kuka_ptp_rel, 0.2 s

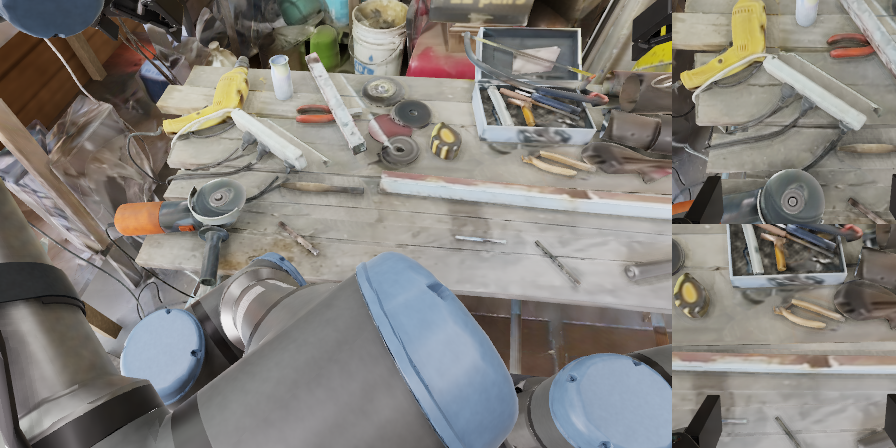R joints -72 -55 -112 -76 81 16, 379 -343 426, 47 -1 -88, -2 -100 0, 88. L joints -44 -53 -110 -84 70 41, 376 347 446, 50 3 -86, 1 -100 -3, 88. Camera -119 -1 754, 54 12 -83, 12 -99 -6

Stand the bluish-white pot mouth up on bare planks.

R: PTP_REL {A1 0.61, A2 -0.01, A3 -0.39, A4 -0.46, A5 0.04, A6 0.72}
L: PTP_REL {A1 -0.98, A2 -0.55, A3 -0.86, A4 1.87, A5 0.27, A6 -1.02}
